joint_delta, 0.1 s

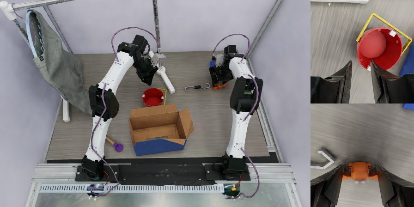R joints -6 138 118 -52 -7 -22, 506 -349 22, 31 9 -95, 29 -96 1, 60. L joints -22 136 141 -76 27 37, 436 58 147, 8 -52 -85, -91 -39 15, 30. Camera -175 17 950, 51 1 -86, -1 -100 -2

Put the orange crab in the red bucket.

R499501501496495497501 L499502500500492501501
